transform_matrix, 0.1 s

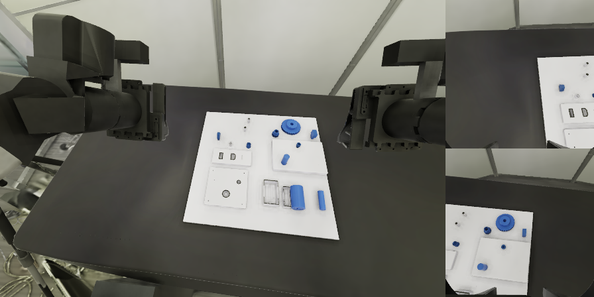R 357 -227 194, 69 6 -72, 7 -100 -1, 59. L 358 198 193, 68 -3 -73, -5 -100 -1, 61. Camera 123 10 512, 53 8 -84, 8 -100 -4
right matrix: 0.720 0.074 0.690 0.357 0.049 -0.997 0.057 -0.227 0.692 -0.007 -0.722 0.194; gripper: 0.059
left matrix: 0.730 -0.050 0.682 0.358 -0.041 -0.999 -0.029 0.198 0.683 -0.006 -0.731 0.193; gripper: 0.061

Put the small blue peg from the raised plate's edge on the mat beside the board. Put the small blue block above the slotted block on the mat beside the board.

right matrix: 0.764 0.092 0.639 0.368 0.074 -0.996 0.055 -0.217 0.641 0.005 -0.767 0.170; gripper: 0.050
left matrix: 0.761 -0.011 0.649 0.373 -0.008 -1.000 -0.008 0.174 0.649 0.002 -0.761 0.173; gripper: 0.051
